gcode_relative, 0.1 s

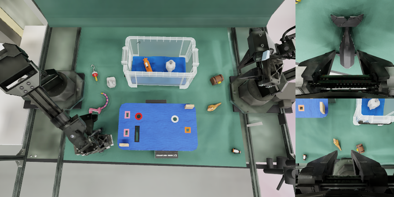R -27 -274 311, 0 42 -91, 100 1 0, 30. L -255 259 21, 7 3 -100, 29 -96 -1, 45. Camera -302 24 873, 30 2 -95, 2 -100 -1

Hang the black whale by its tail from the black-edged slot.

T2 G91 G1 X0.0 Y0.0 Z0.0 A0.0 B0.0 C0.0 S45.8
